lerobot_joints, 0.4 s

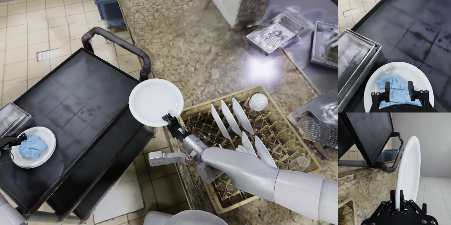R joints 138 17 -126 -117 58 21 -16, 440 147 345, 63 70 -35, 28 21 94, 7. L joints 17 62 -60 -64 -6 45 -65, 309 769 188, 72 15 -67, 21 -98 0, 34. Camera 92 61 1041, 48 10 -87, 21 -98 0
{"right_j1.pos": 137.6, "right_j2.pos": 16.7, "right_j3.pos": -126.0, "right_j4.pos": -116.7, "right_j5.pos": 57.6, "right_j6.pos": 21.0, "right_j7.pos": -16.1, "right_grip.pos": 10, "left_j1.pos": 17.4, "left_j2.pos": 62.0, "left_j3.pos": -60.1, "left_j4.pos": -63.6, "left_j5.pos": -6.2, "left_j6.pos": 45.0, "left_j7.pos": -64.8, "left_grip.pos": 48}

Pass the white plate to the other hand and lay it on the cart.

{"right_j1.pos": 137.6, "right_j2.pos": 16.7, "right_j3.pos": -126.0, "right_j4.pos": -116.7, "right_j5.pos": 57.6, "right_j6.pos": 21.0, "right_j7.pos": -16.1, "right_grip.pos": 0, "left_j1.pos": 16.2, "left_j2.pos": 62.1, "left_j3.pos": -58.6, "left_j4.pos": -66.0, "left_j5.pos": -6.4, "left_j6.pos": 40.5, "left_j7.pos": -65.1, "left_grip.pos": 49}
